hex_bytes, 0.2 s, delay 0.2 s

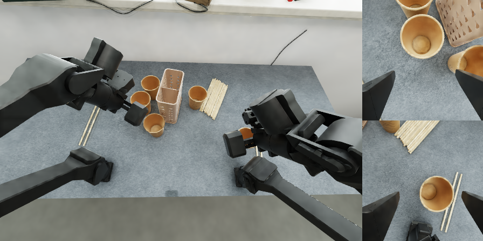R 222 393 136, 4 90 43, 96 -15 23, 86. L -162 424 233, 14 95 29, 86 3 -51, 86. Camera 546, 4 91 41, 100 -5 0

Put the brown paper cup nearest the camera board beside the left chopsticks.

80080080080080080000081396380079E8478A0000
